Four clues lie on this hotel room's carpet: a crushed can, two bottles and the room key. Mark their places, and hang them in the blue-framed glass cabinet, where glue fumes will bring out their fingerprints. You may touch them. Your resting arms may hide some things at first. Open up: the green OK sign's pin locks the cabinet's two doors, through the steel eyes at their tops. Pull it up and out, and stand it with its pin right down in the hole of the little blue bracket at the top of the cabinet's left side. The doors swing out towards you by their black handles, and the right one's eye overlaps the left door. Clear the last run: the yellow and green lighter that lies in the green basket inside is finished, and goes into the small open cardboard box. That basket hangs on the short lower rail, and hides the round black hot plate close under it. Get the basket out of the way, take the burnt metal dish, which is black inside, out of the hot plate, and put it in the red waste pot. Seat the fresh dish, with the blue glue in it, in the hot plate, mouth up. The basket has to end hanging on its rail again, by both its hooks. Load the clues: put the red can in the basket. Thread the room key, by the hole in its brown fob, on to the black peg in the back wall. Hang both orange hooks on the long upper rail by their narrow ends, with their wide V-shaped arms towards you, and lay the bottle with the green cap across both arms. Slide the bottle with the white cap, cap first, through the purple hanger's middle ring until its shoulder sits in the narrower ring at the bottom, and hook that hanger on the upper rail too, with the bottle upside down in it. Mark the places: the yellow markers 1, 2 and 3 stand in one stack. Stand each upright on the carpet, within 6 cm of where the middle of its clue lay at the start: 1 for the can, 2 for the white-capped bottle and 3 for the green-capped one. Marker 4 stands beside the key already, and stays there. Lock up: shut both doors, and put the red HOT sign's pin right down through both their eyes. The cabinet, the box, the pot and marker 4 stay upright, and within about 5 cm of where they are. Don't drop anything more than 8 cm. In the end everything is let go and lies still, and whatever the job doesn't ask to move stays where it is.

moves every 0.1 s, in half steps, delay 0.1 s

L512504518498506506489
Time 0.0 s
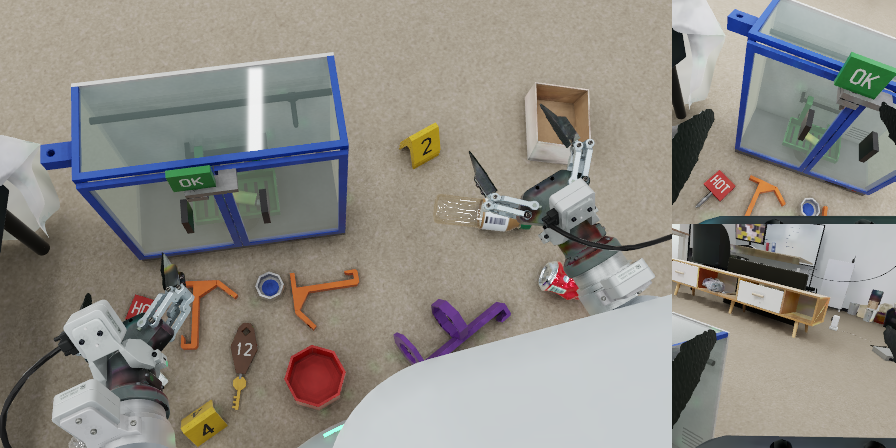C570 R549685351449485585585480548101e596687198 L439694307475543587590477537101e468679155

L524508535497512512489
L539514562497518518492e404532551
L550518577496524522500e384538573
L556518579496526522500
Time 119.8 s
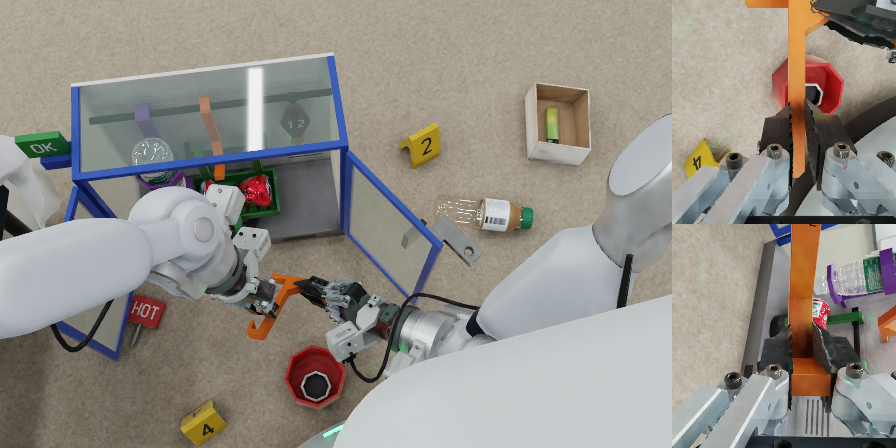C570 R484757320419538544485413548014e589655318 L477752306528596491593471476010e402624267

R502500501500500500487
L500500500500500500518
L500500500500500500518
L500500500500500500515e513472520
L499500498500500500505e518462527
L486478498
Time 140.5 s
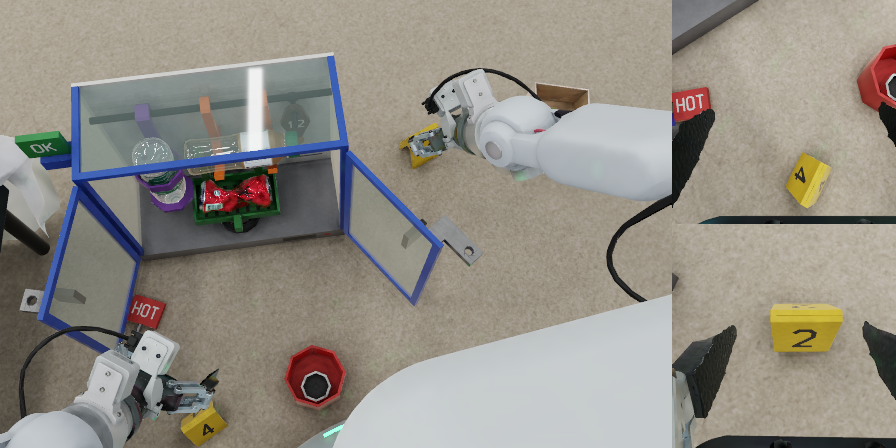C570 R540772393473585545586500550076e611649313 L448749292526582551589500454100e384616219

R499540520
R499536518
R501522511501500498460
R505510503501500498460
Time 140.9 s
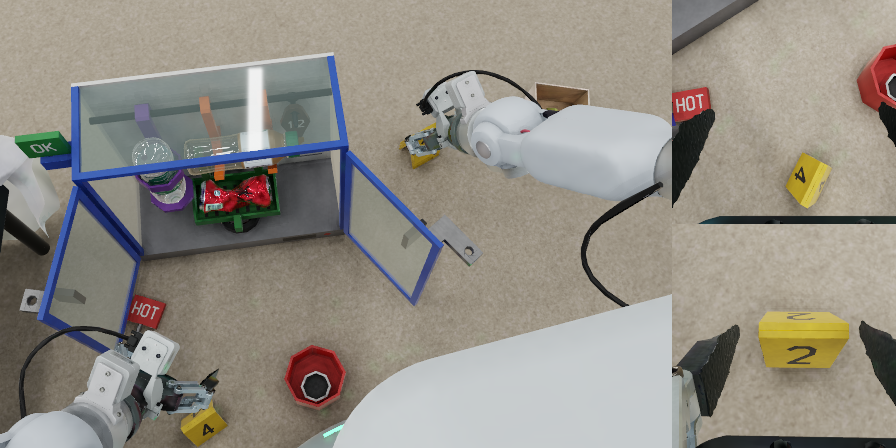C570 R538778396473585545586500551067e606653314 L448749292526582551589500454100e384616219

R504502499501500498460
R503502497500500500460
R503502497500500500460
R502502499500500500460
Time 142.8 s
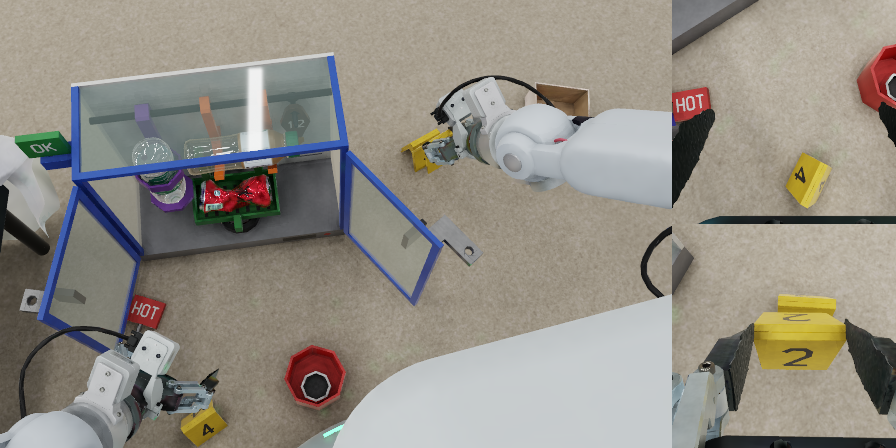C570 R544765377472585544581497558058e624642307 L450749292528582550587500451100e385617223

R513502363499486502490 L575524514503542495500
R511498364501486502490 L596534513502554492500
R514502359499484502490 L611538519504562493500
R517504358498484499490 L613542519504566493500e539548610
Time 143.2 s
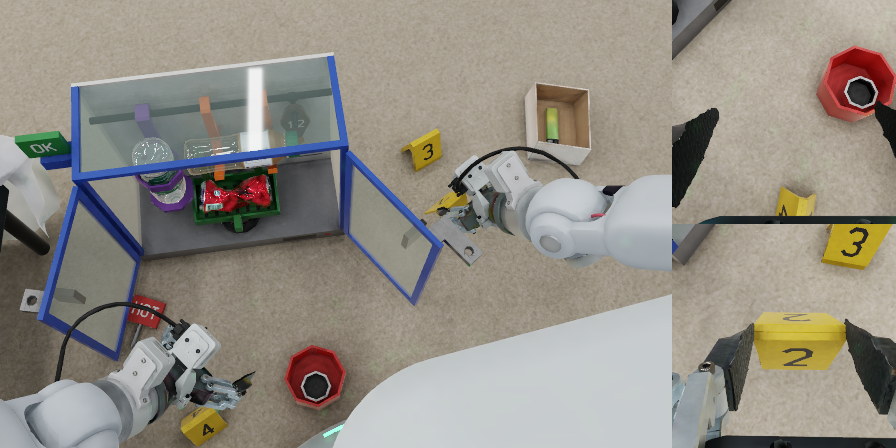C570 R548766350467585541575497566058e636641296 L469755294548579538564498423097e389621241

R515504363498484499490e542494449 L617542520504568493500e551556606
R509504364500482500490e538498450 L615542526506566493500
R487506370498474501490 L619542527506566491500
R463506372496466501490 L615544526504566491500
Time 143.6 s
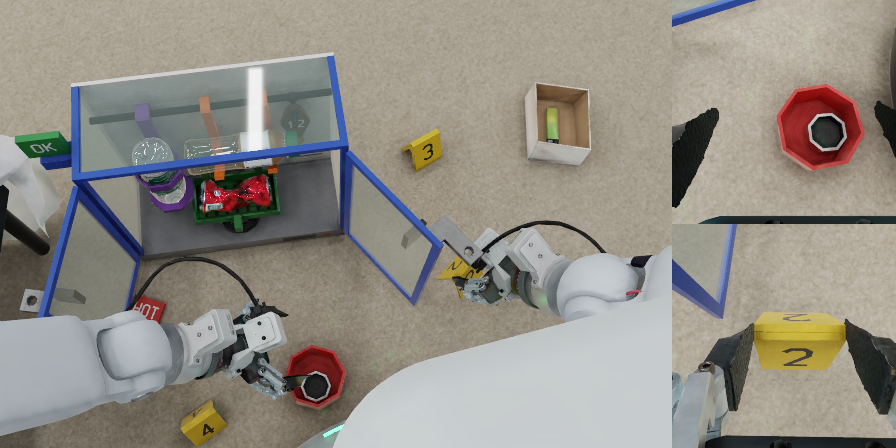C570 R550767323462585536564497577058e642641289 L494762297566574511520497402097e401631263

R435506388496458501490 L597540524503558495500
R415510397495452503490 L585536524505550495500e585556564
R401506435497454503490e467540524 L561526518505536497500e561548537
R403506466499458504490e459542529 L543520516503522497500
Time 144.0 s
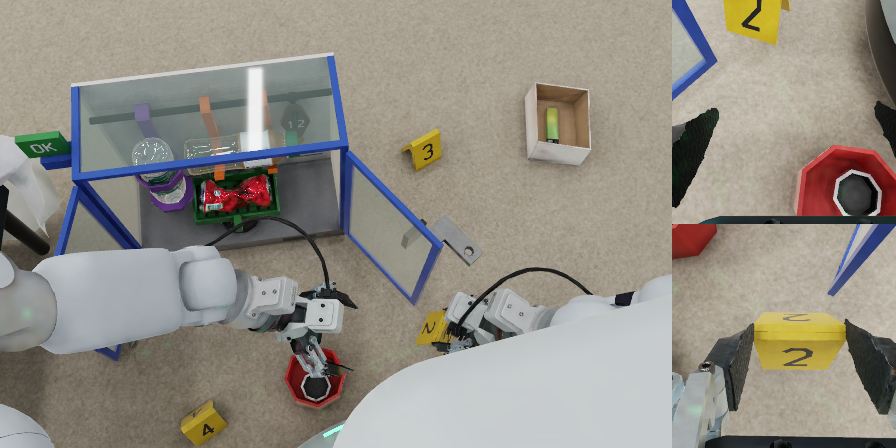C570 R535770301453586518536500593058e639644291 L512769300569571488483500401097e417640279

R421502494503472505490 L520510509501510498500
R446502502503480503490 L507506504
R473500507502490501490
R489498510
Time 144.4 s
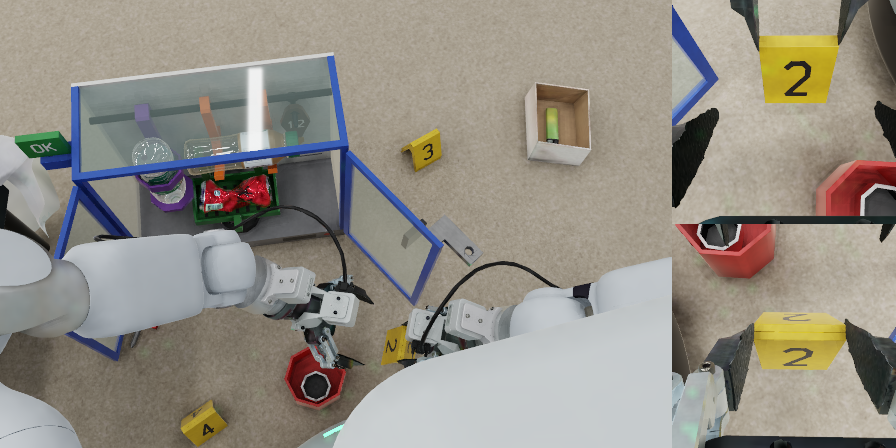C570 R524771299449585511521500598058e633649295 L514770302569571485479500402096e421643281

R498498508
R496496507
R496496507
R497498505
R497498503
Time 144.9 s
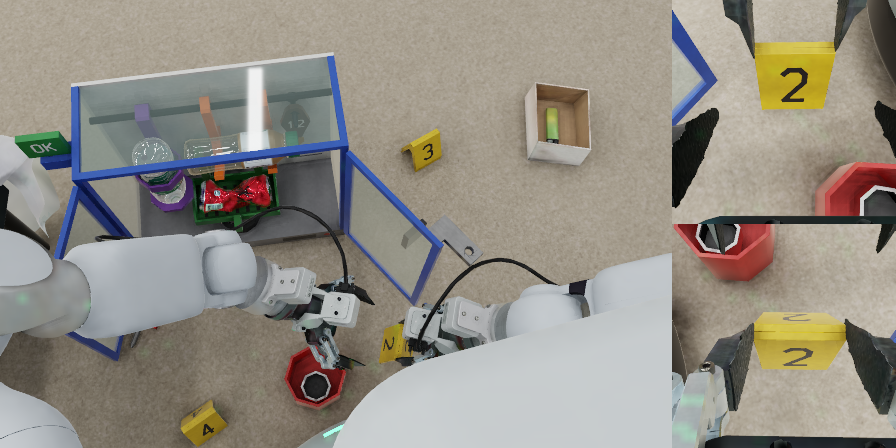C570 R524771300449585511521500598058e633649295 L515770301569571485479500402097e421643281

hold
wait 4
L511512497500500500476
L524526496500500500476
L533534494500500500482
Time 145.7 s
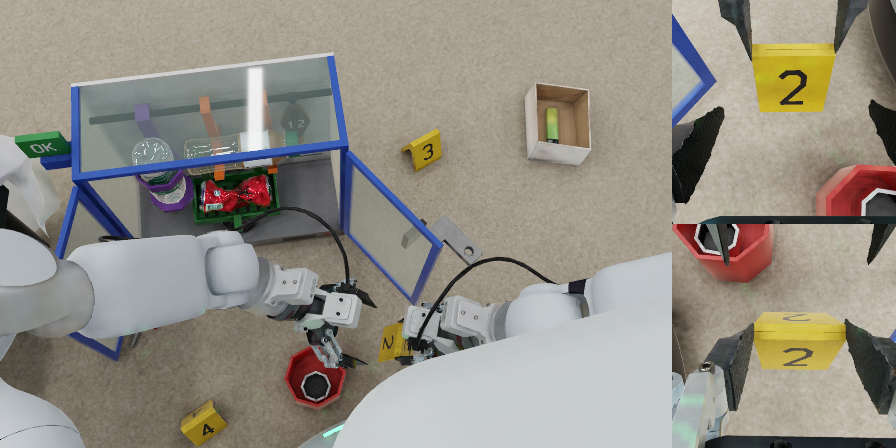C570 R523770300449585511521500598058e633649295 L517772301569571485479500402078e423645281

L532536496501500498495
L528532497
L523530498e513536489
L512516501500498500460e501524488
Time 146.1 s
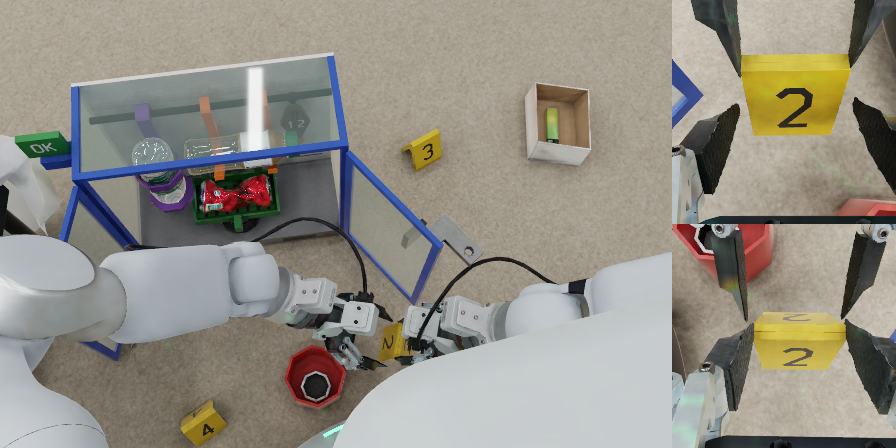C570 R523770300449585511521500598058e633649295 L523778300570570485478500402073e428651282

L504504501500498500460
L497500503500500500460
L498500501500500500460
L498500501502500501460
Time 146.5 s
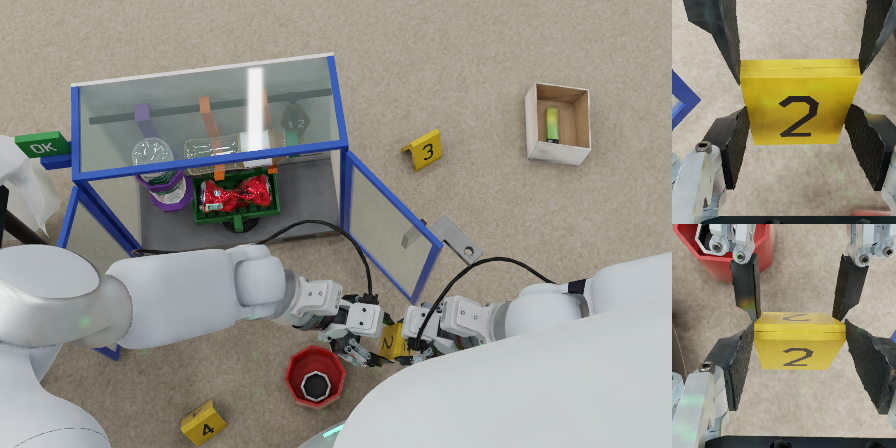C570 R523770300449585511521500598058e633649295 L524779300570570485479500402058e428653281

L498502501502500501460
hold
hold
hold
R501500498500500500518
